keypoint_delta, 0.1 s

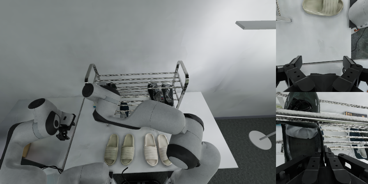R -192 705 531, 16 87 47, 98 -20 3, 5. L -458 767 321, 3 100 1, -5 1 -100, 85. Camera 1135, -1 76 65, 100 2 0

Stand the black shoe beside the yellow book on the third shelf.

R499500501504499501495501501 L500500500500500500500500500
